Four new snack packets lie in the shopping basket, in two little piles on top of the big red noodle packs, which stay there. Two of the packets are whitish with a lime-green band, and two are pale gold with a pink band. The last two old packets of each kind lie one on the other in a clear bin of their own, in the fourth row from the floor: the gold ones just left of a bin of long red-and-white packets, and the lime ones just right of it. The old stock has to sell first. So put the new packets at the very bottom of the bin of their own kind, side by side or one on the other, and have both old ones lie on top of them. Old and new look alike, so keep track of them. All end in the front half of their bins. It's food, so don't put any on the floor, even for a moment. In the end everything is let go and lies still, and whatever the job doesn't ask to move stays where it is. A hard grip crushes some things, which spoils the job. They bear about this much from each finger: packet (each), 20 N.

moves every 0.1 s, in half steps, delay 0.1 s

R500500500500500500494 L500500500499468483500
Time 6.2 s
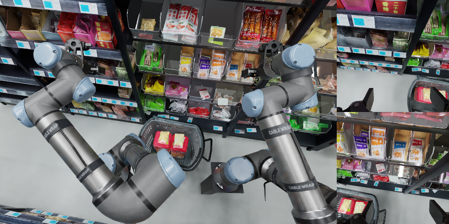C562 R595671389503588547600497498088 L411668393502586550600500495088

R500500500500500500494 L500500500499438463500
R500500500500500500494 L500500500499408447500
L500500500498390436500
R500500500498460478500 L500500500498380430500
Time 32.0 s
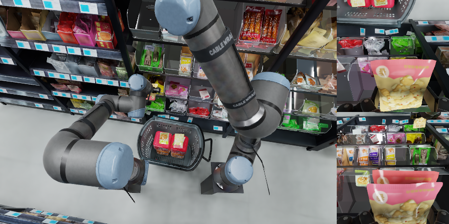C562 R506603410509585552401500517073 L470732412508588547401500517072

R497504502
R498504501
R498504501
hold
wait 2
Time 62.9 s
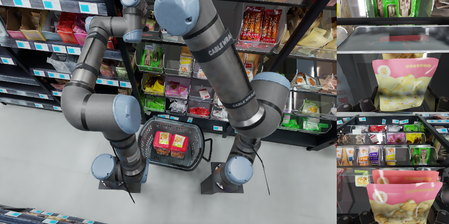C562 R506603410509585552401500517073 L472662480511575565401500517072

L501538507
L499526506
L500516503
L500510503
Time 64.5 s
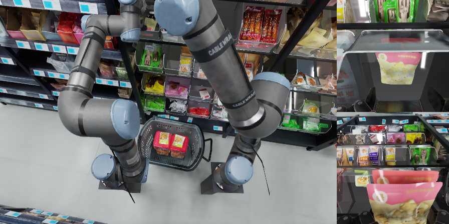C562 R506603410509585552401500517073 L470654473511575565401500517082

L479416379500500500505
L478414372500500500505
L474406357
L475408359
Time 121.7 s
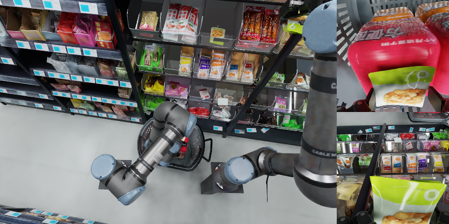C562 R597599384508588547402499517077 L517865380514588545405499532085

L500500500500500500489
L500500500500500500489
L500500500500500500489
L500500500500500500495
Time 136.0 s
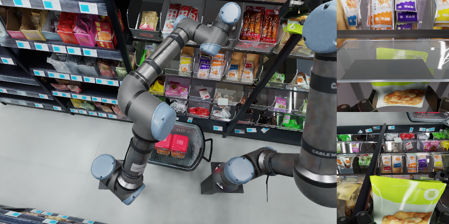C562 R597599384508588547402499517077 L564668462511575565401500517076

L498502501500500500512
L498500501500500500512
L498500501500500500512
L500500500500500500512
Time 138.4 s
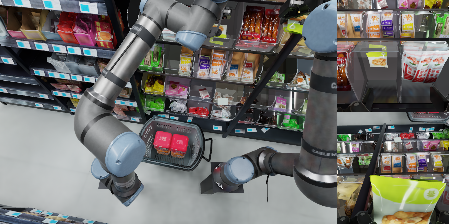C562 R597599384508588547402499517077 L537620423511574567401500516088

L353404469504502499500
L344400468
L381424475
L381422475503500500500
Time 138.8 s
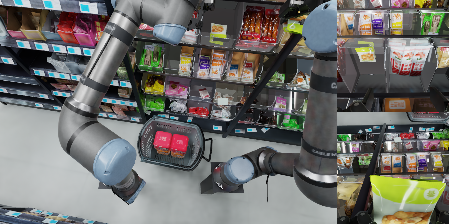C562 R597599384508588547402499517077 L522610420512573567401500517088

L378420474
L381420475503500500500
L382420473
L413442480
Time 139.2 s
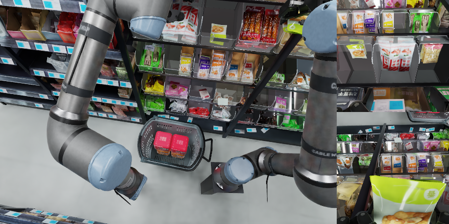C562 R597599384508588547402499517077 L507600417512572568401500517088

L443462486
L468478492
L486488496
L493494498
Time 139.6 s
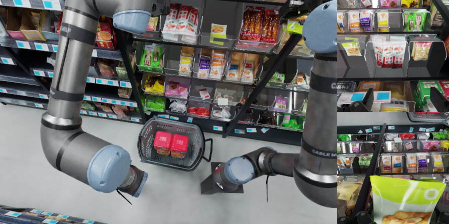C562 R597599384508588547402499517077 L496594415512572569401500517088

hold
hold
hold
hold
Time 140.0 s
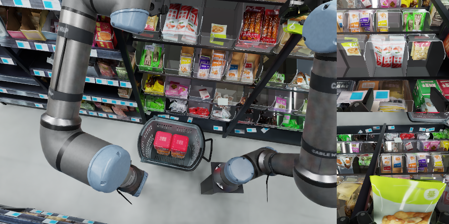C562 R597599384508588547402499517077 L496593415512572569401500517088

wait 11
R494504512
R479520547
R455544594502500499500
R427578647
R401612691503500498500
R416598658
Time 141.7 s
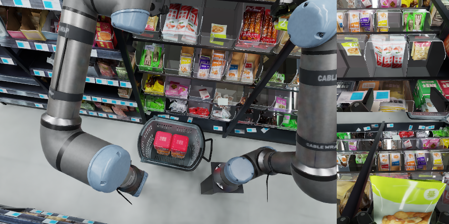C562 R592604394508588548402500517077 L496593415512572569401500517088

R398624675506500498500
R386648679506500498500
R406624643
R396646646
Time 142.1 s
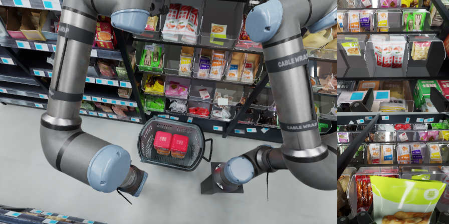C562 R582616412509587549402500517077 L496593415512572569401500517088

R393660638504500499500
R392670631
R398662613506500501500
R420632583
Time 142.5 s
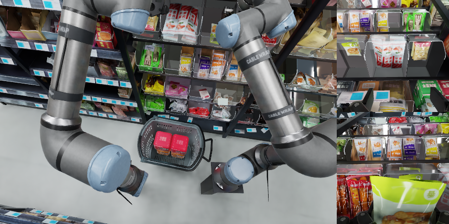C562 R568636432509586551402500517077 L496593415512572569401500517088

R447590555
R468554530
R482530516
R491514507
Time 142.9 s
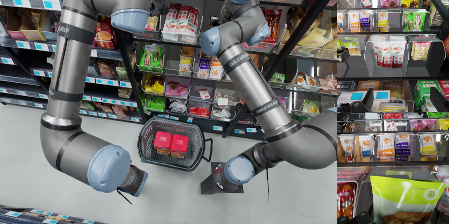C562 R560648440509585552402500517077 L496593415512572569401500517088

R495508504
R498504501
hold
hold
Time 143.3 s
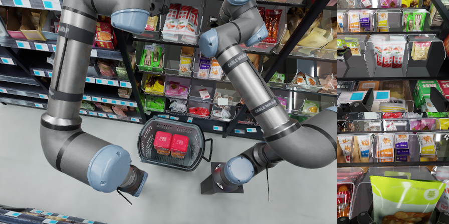C562 R559650441509585552402500517077 L496593415512572569401500517088

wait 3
R501500512502500499500
R506502523504500499500
R507504535506500498500
R511504543507500499500
R513504546509500498500
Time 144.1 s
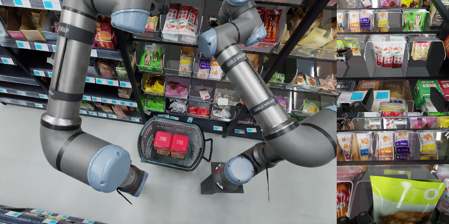C562 R560650443509584553402500517077 L496593415512572569401500517088

R513504548509500498500
R513504548509500498500
R513506548509500498500
R513510548509500498500
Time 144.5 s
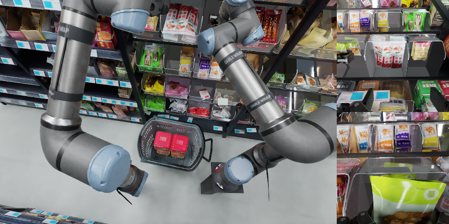C562 R561651449510582556401500517077 L496593415512572569401500517088

R512514547509500498500
R510518545509500498500
R510520545509500498500
R510522545510500497500
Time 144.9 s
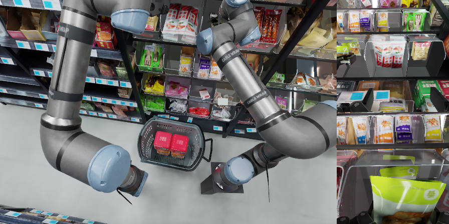C562 R562652454510580559401500517077 L496593415512572569401500517088

R510522545510500497500
R509522544512500499500
R509522544512500499500
R507518535507500499500
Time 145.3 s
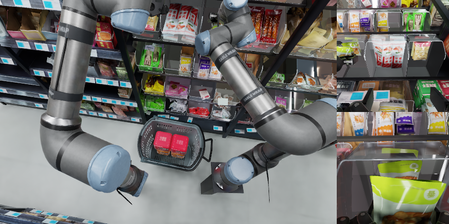C562 R563655460511577563401500517077 L496593415512572569401500517088

R508524529
R507528525
R506536523
R506540523
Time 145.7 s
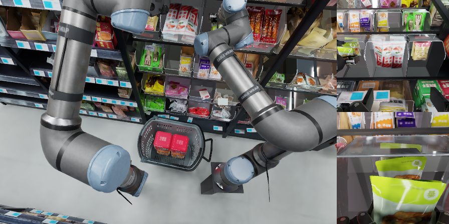C562 R564658463511576565401500517077 L496593415512572569401500517088

R504542525
R504544525
R505534519
R503522513
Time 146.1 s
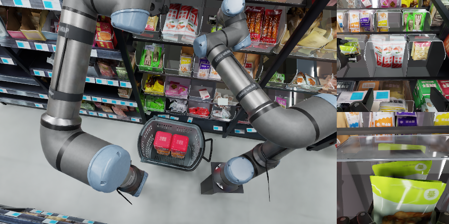C562 R564662466511576565401500517077 L496593415512572569401500517088

R503512508
R502506503
R501504502
R501502502500500500511
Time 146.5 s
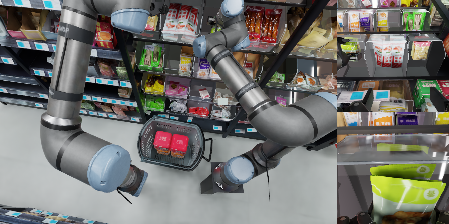C562 R565664467511576565401500517077 L496593415512572569401500517088

R500502500500500500511
R500500500500500500511
R500500500500500500511
R499480486
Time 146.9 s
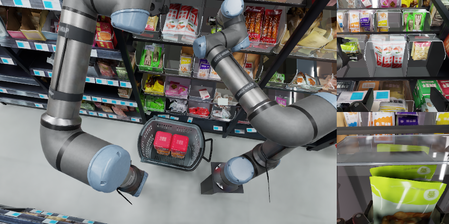C562 R565665468511576565401500517086 L496593415512572569401500517088

R496462472
R492442448
R487422429
R482410402
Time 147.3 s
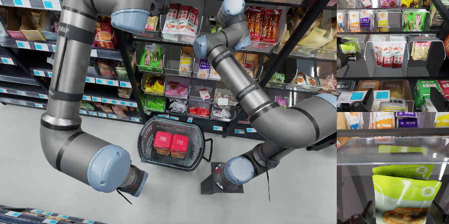C562 R564662465511576564401500517088 L496593415512572569401500517088

R480402381
R476398363
R475396352
R482422384
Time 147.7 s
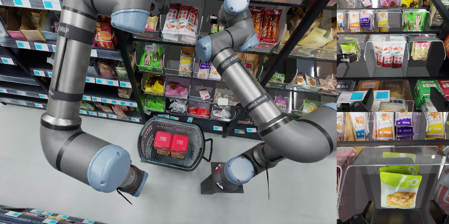C562 R562651452511576564401500517088 L496593415512572569401500517088

R483422381
R482422377
R481422380
R482422384
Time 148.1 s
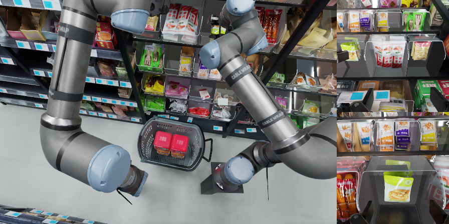C562 R560643439511576564401500517088 L496593415512572569401500517088

R487442413
R493460442
R497476467
R499486483
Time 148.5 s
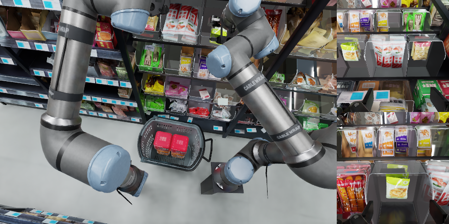C562 R557634426511576564401500517088 L496593415512572569401500517088

R499490493
R499494496
R500494497
hold
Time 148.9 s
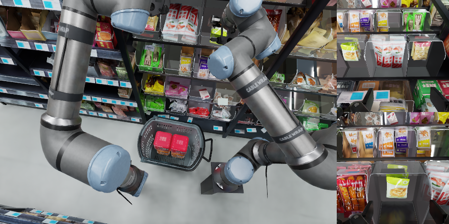C562 R557633424511576564401500517088 L496593415512572569401500517088

hold
hold
hold
hold
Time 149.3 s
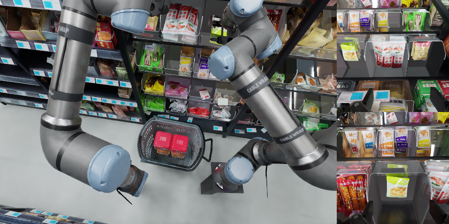C562 R557633424511575565401500517088 L496593415512572569401500517088

hold
hold
hold
hold
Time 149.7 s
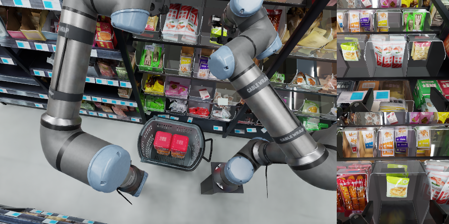C562 R557633424511575565401500517088 L496593415512572569401500517088

hold
hold
hold
hold
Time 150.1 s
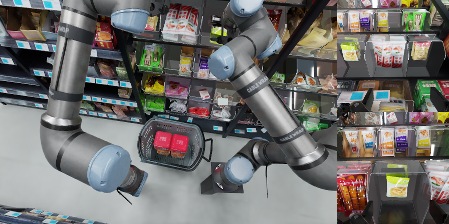C562 R557633424511575565401500517088 L496593415512572569401500517088

hold
hold
hold
hold
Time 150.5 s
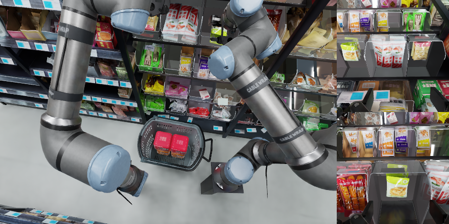C562 R557633424511575565401500517088 L496593415512572569401500517088

done
